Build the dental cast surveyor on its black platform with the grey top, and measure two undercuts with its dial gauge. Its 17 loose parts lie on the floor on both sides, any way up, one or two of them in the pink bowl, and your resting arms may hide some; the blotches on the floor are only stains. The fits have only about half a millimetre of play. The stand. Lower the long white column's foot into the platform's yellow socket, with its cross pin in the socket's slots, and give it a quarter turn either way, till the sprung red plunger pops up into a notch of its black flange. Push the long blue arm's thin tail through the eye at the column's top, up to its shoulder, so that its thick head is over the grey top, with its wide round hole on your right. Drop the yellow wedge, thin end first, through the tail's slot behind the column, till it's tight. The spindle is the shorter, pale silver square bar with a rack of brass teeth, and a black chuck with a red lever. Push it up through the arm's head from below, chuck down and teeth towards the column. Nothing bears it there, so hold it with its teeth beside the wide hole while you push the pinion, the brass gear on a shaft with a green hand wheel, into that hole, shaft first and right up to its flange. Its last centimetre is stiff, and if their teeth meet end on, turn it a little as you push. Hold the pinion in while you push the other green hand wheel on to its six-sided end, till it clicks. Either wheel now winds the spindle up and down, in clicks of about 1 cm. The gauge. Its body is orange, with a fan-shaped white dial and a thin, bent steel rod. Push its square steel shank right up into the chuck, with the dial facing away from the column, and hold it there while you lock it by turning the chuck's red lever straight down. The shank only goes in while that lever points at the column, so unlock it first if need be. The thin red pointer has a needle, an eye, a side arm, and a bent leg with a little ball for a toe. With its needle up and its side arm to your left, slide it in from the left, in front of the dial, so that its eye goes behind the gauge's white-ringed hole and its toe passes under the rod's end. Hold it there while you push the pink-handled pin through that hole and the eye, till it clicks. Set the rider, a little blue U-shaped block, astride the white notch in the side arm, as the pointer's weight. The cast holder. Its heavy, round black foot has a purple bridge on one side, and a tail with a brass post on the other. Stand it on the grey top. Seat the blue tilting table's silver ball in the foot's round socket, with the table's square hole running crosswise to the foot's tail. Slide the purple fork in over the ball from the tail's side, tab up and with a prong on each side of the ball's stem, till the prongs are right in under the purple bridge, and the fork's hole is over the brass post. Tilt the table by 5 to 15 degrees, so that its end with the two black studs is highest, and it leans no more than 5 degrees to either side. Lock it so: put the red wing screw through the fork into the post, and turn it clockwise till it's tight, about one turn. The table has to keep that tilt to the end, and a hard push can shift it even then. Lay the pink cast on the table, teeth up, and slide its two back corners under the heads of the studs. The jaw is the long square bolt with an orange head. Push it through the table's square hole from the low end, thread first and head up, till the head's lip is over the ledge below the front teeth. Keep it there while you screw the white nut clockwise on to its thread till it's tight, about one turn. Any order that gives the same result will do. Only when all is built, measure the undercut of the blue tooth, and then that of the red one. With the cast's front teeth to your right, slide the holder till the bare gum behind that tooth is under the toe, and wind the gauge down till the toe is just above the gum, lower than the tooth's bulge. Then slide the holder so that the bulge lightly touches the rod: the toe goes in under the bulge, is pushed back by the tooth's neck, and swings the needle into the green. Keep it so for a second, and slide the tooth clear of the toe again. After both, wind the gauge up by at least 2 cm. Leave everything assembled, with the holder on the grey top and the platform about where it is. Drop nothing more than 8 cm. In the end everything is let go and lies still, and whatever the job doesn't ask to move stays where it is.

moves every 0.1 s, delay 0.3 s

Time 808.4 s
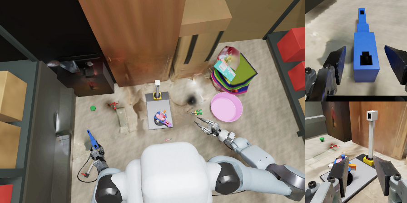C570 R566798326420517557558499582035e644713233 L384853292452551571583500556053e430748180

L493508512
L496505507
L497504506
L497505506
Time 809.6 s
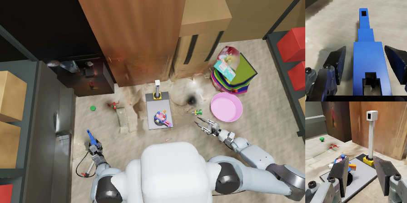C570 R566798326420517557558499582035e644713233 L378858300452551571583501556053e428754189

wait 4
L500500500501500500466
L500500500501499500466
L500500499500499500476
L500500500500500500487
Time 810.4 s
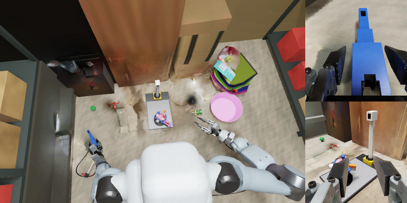C570 R566798326420517557558499582035e644713233 L378859301452551572583500556048e428755189

L500500500500500500486
L500500500500500500486
hold
hold
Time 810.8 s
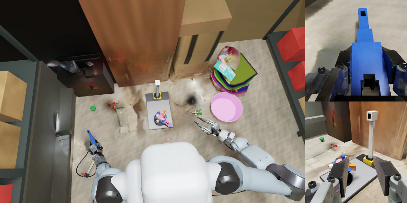C570 R566798326420517557558499582035e644713234 L378859301452551571583500556034e428755189

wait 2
R491498512499495496540
R482497523499491492540
R481492527501490493540e497512509
R480493525500490494537e494518509
R480493530500490493525
R482492529501491493514
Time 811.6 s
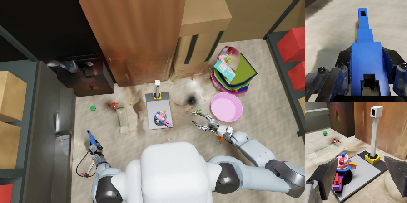C570 R562798331417524550550496586070e644714237 L378859301452551571583500556034e428755189

R481493528501491493500
R479496527500489492500
R481494528501491494500
R481494529501491494500
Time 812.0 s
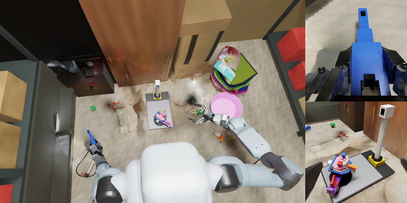C570 R554796341413534537536492593101e642721243 L378859301452551571583500556034e428755189

R480497528499489492500
R481493529500491494500
R481493530500491494500
R480497529499489492500
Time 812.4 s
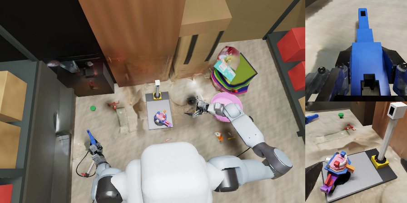C570 R547796351413544523521490597101e637729255 L378859301452551571583500556034e428755189

R480494529500491493500
R481494529501491493500e479500546
R480496528500489492500e475496551
R481496527499490493500
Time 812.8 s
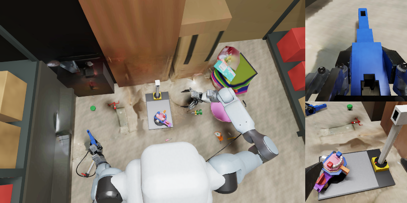C570 R539793362416553510505490599101e629735271 L378859301452551571583500556034e428755189

R481495528499491493500
R482498528499491492500
R482496527500491493500e472480546
R490498517500495496500e486480529
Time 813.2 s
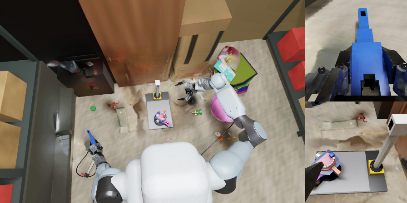C570 R532792372422562497489491599101e619734290 L378859301452551571583500556034e428755189

R496501512500496495500
R494503511499495495500
R488499512500495497500
R492500511500497497500e486484519
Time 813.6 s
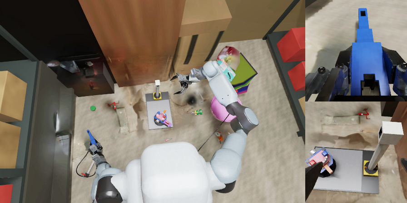C570 R526790381427568489478492597101e609729305 L378859301452551571583500556034e428755189

R496501508499497497500e491482516
R498502507500497497500
R496502506500498498500
R496502506500498498500
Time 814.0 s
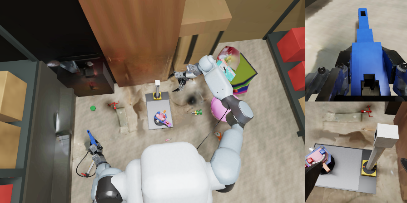C570 R523789385431571484472494596101e603725312 L378859301452551571583500556034e428755189

R495501506500497498500e489486513
R497501504e493485511
R502503503
R502503501
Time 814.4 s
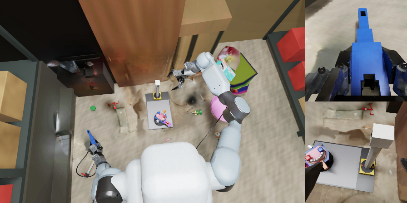C570 R521789387433572482469495595101e599721316 L378859301452551571583500556034e428755189

hold
hold
hold
hold
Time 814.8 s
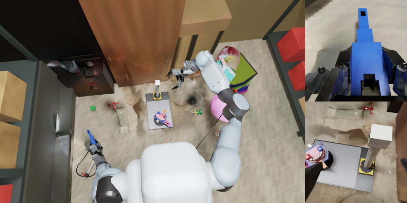C570 R521789388434573481468495595101e597718319 L378859301452551571583500556034e428754189

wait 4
L500488500
L500476500
L498461500
L498454501
L499469502
L500486503
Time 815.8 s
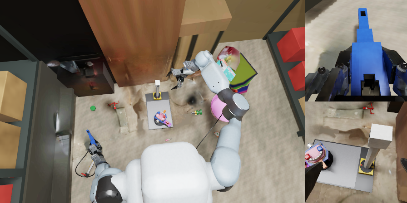C570 R521789388435573481468495594101e597718319 L379854300452552571583500556034e427752186

L500497500
hold
hold
hold
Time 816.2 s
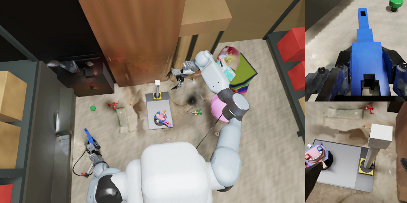C570 R521789388435573481468495594101e597718319 L379844301452551572583500556034e425747181

L505501504e501502502
L523506516500500497490e503508508
L551510534499501494490e506516516
L578508552499503491490e508523525
L601502566499506490490e510527534
L617491573499508491490e512530542
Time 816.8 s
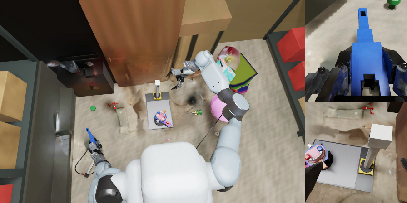C570 R521789388435573481468495594101e597718319 L384846304452553570582499557034e426749184

L629476575499511493490e513530548
L635460573500514495490e513528554
L633445565502515497490e513524557
L627433554503517500490e513520559
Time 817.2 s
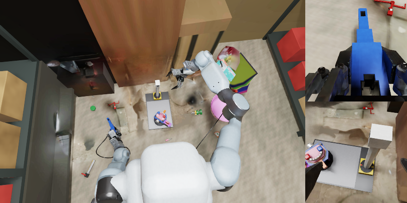C570 R521789388435573481468495594101e597718319 L424847327464562570586492551034e430759197

L616427541505518504490e512515558
L600424530506516506490e511510556
L583429519507515507490e511506550
L566437512507513506490e508502542
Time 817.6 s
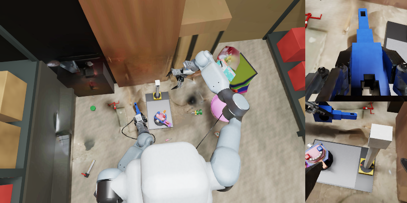C570 R521789388435573481468495594101e597718319 L474827349480562576594491532034e436768219

L545453505506509506490e506500532
L527470503505505504490e504500520
L512487501502503501490e501500508
L503496501
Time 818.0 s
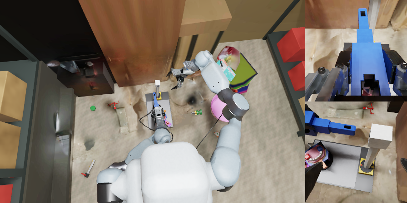C570 R521789388435573481468495594101e597718319 L504801356489554583599499514034e439771237

L500497501
L500498501
L501499501
hold
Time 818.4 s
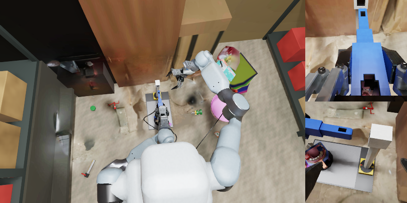C570 R521789388435573481468495594101e597718319 L509796356491552585599501511034e440771241

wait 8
L499499505
L499499509
L498500510
L499501509
L499501508e497498513
L499500508e495497515
